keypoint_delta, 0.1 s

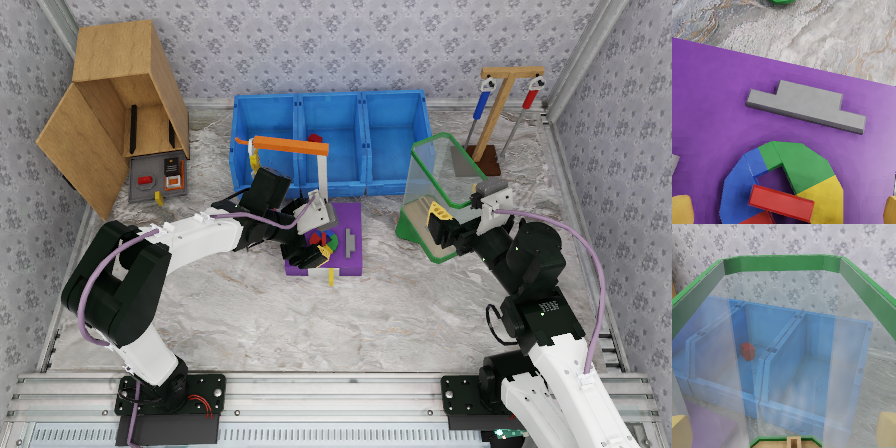R 204 669 426, -42 12 90, 91 0 42, 76. L -34 857 452, 68 71 18, 24 2 -97, 75. Camera 943, 0 87 49, 100 0 0

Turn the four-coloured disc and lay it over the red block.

R500500500537500518463500482 L506511510492504479503507491
